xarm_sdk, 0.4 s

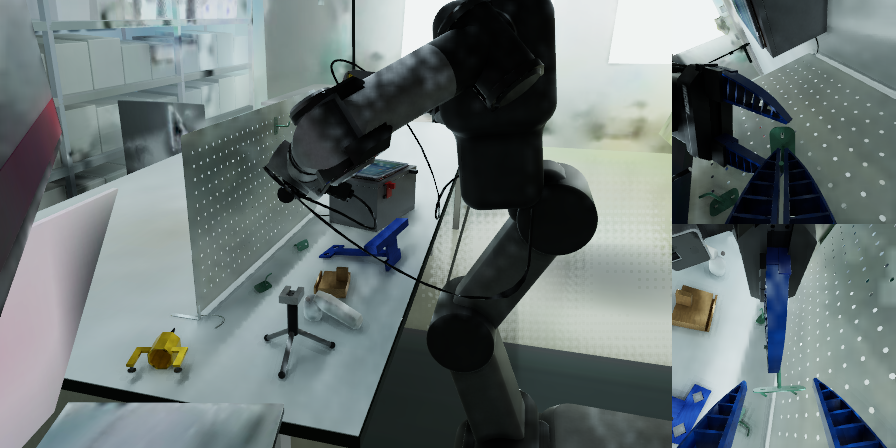R 420 -119 214, 19 80 -57, 86 14 48, 58. L 411 -85 216, 31 -91 -29, 26 37 -89, 3. Camera -49 1175 575, 27 -90 -34, -96 -29 0
right.set_servo_cartesian([419.7, -118.5, 213.5, 139.8, -41.6, 128.2])
right.set_gripper_position(483)
left.set_servo_cartesian([411.1, -85.2, 216.5, -107.8, 20.8, -167.7])
left.set_gripper_position(26)

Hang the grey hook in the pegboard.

right.set_servo_cartesian([411.5, -151.1, 237.0, 139.7, -41.6, 128.3])
right.set_gripper_position(486)
left.set_servo_cartesian([411.1, -85.2, 216.5, -107.9, 20.8, -167.7])
left.set_gripper_position(0)
